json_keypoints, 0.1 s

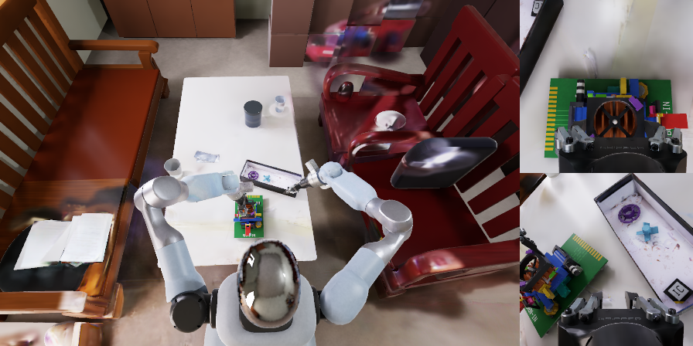R 578 -148 140, 12 57 -81, 64 -67 -37, 32. L 492 55 109, 1 -26 -97, -100 0 -1, 78. Camera -90 32 1383, 53 -3 -85, -3 -100 2
{"right": {"points": [563.4, -217.0, 237.1, 561.2, -130.9, 149.6, 594.7, -165.5, 130.2]}, "left": {"points": [491.8, 85.9, 225.1, 443.3, 54.7, 109.0, 541.6, 54.6, 109.6]}}

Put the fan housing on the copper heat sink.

{"right": {"points": [563.2, -217.0, 237.1, 560.8, -130.7, 149.7, 594.8, -165.9, 130.0]}, "left": {"points": [491.7, 84.6, 225.2, 435.7, 53.6, 108.9, 549.1, 53.4, 109.6]}}
